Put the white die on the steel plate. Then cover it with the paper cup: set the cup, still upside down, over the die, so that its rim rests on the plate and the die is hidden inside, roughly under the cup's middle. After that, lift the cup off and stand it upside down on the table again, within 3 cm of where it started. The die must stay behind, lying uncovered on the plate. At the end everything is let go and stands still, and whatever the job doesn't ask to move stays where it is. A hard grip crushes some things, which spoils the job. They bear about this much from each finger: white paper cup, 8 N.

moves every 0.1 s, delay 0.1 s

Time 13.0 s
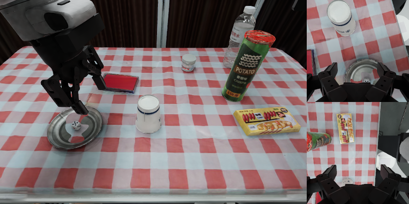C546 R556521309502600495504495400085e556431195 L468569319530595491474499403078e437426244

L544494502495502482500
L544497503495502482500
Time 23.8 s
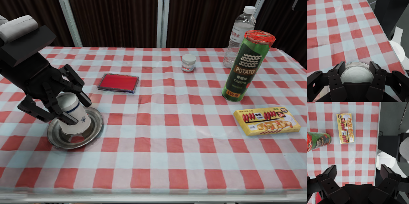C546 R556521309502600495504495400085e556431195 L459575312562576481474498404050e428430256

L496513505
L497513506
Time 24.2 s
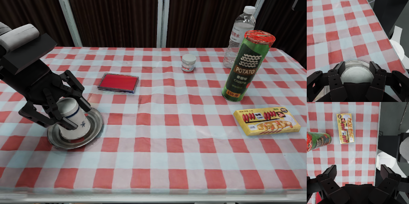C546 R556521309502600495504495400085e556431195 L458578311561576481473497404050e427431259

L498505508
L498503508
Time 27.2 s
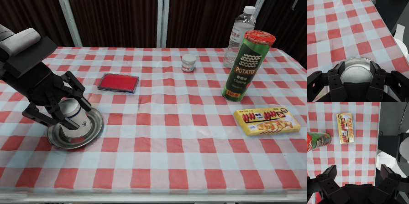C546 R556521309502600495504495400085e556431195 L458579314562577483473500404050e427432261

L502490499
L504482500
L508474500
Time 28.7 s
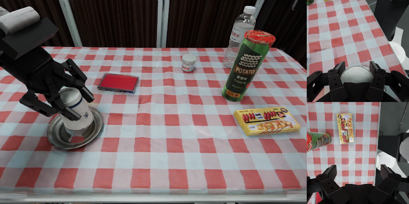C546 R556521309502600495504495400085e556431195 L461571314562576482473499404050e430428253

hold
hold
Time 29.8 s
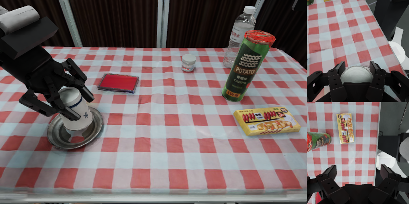C546 R556521309502600495504495400085e556431195 L462571313562577481472499404050e430428253

L544498507
L544498510
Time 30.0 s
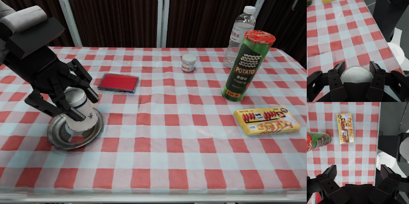C546 R556521309502600495504495400085e556431195 L468570313562576480471498404050e431428253

L545500511
L545502512502497500500
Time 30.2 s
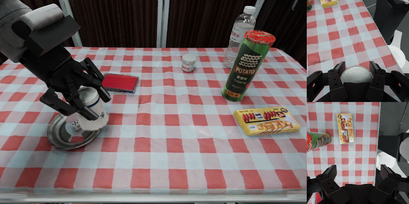C546 R556521309502600495504495400085e556431195 L474569313561576479470498405050e433428253

L545503513502497500500
L547506513502497500500
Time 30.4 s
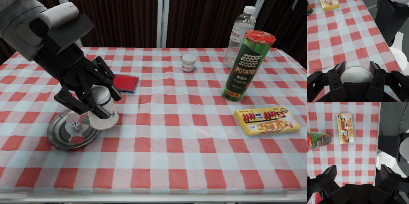C546 R556521309502600495504495400085e556431195 L481569314562576480471498404050e435428253

L549507513
L545508513
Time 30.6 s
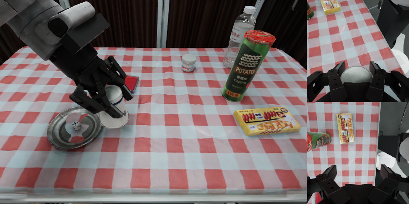C546 R556521309502600495504495400085e556431195 L488569314561576480471499404050e436429254

L542512513
L537515513
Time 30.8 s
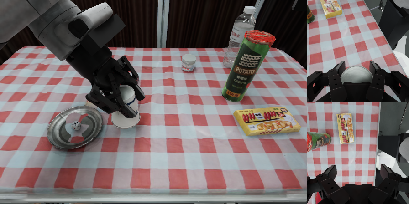C546 R556521309502600495504495400085e556431195 L494570315561577480470499404050e438430256

L532516513
L523514512
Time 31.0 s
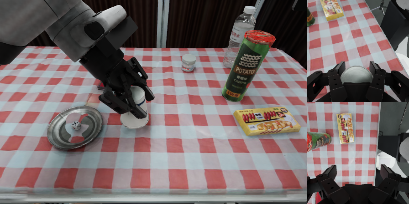C546 R556521309502600495504495400085e556431195 L499571315561577480470499404050e439431259

L518515511
L514515511
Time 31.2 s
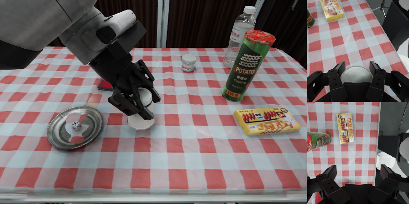C546 R556521309502600495504495400085e556431195 L502573316561577480470499404050e439432261

L512516510
L511515510
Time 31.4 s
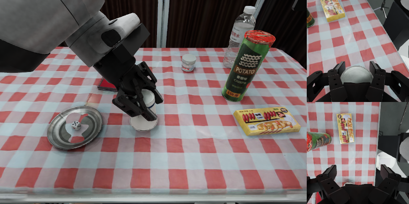C546 R556521309502600495504495400085e556431195 L503574316561576480471498404050e440433263

L510514509
L508513509
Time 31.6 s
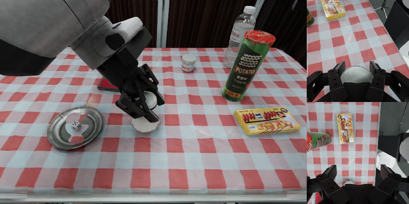C546 R556521309502600495504495400085e556431195 L504576316561576480471498404050e440434265

L507513509
L505514509
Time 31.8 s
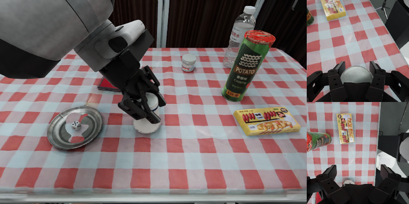C546 R556521309502600495504495400085e556431195 L505577316561576480472497404050e440435266

L504512508
L504510508
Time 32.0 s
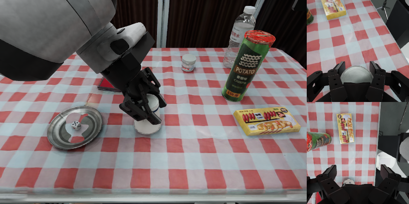C546 R556521309502600495504495400085e556431195 L505578316561576480472497404050e440435267

L503507508
L503505508503499499500
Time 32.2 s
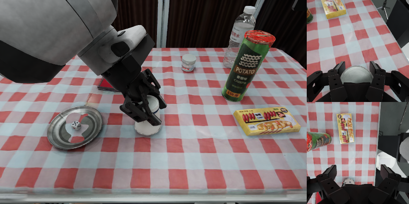C546 R556521309502600495504495400085e556431195 L505579316561576480472497404050e440436268

L503504508503499499500
L503504508503499499500
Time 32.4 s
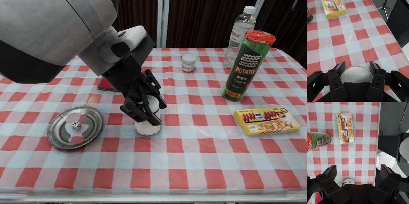C546 R556521309502600495504495400085e556431195 L505579317562576480472497404050e440436268

L502504506
L502504504
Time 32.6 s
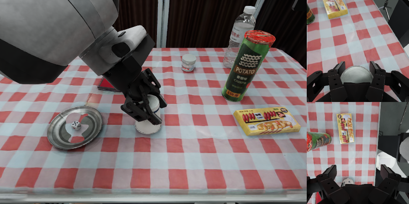C546 R556521309502600495504495400085e556431195 L505579318562576482473499404050e440436269

L501502502
hold
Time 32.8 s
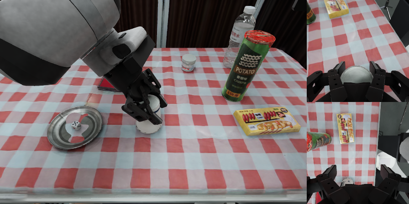C546 R556521309502600495504495400085e556431195 L506580318562576482473500404050e440437269

hold
hold
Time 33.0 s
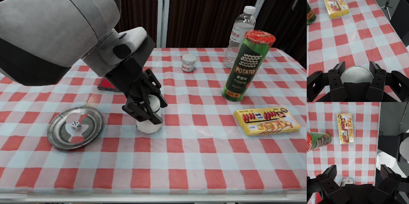C546 R556521309502600495504495400085e556431195 L506580318562576482473500404050e440437270

hold
L500500500500500501535
L500501500500500501535
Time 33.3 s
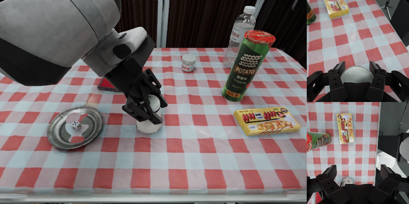C546 R556521309502600495504495400085e556431195 L506580318562576482473500404052e440437270

L500501499500500500533
L500501499500500500524
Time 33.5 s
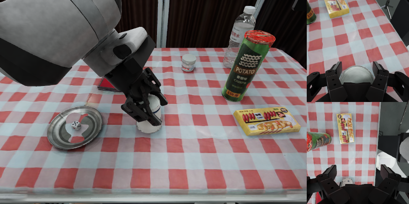C546 R556521309502600495504495400085e556431195 L506580319562577483473500404069e441437270

L493492501500500500516
L486483504500500500508
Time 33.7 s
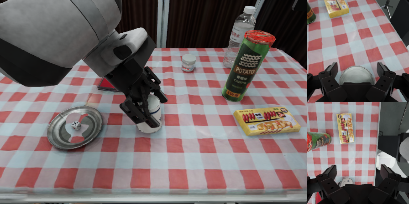C546 R556521309502600495504495400085e556431195 L506580318562577482473500404084e441437270

L476466507
L466451508
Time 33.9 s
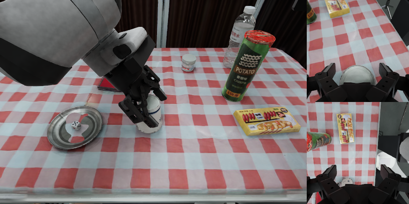C546 R556521309502600495504495400085e556431195 L505579320562577483473501404085e440436268

L468445504
L473445498
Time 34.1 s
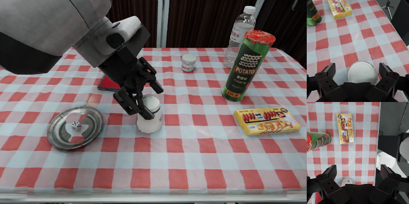C546 R556521309502600495504495400085e556431195 L501572324563576484473502404085e439434264

L482460490497500502500
L488476485497501502500
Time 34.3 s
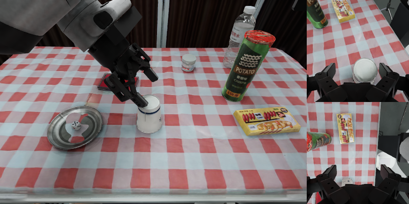C546 R556521309502600495504495400085e556431195 L499565325563576485474503404085e438431259

L490488484497501502500
L491495485496501502500
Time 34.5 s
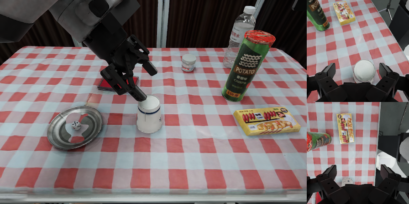C546 R556521309502600495504495400085e556431195 L499563324563576485474503404085e438430256

L491496487496501502500
L492495488496501502500
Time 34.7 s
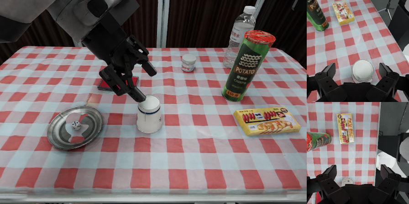C546 R556521309502600495504495400085e556431195 L498564323563576484473502404085e438430256

L493495491
L494495495
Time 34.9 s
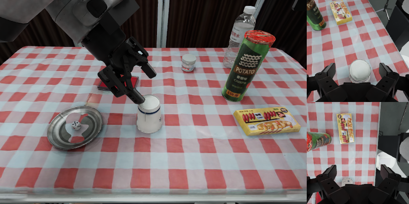C546 R556521309502600495504495400085e556431195 L498563322562576482472500404085e438429255

L496496497
L498498499
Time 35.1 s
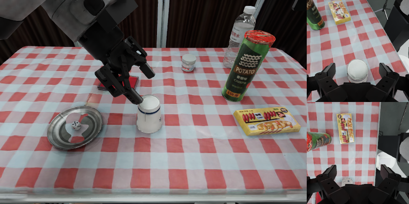C546 R556521309502600495504495400085e556431195 L497562321562577482473499404085e438429254

hold
hold
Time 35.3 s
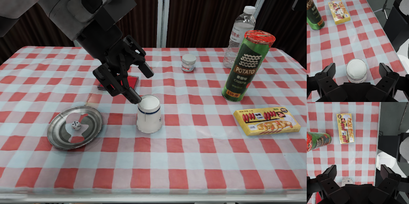C546 R556521309502600495504495400085e556431195 L496562321562577482473499404085e438429253

L501502501
L501502501
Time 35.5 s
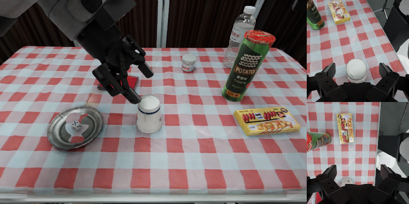C546 R556521309502600495504495400085e556431195 L496562320562577482473499404085e438429253

L501502501
L501502501
L501502501
L501502501
L501502501
L501501501
L501501502
L501501502
L501500502
L501500502
L501500502
L501500502
hold
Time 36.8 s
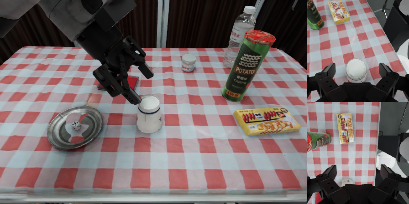C546 R556521309502600495504495400085e556431195 L496562321562577482473499404085e438429253

hold
hold
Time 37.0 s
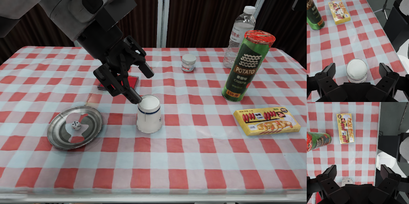C546 R556521309502600495504495400085e556431195 L497562321562577482473499404085e438429254

done
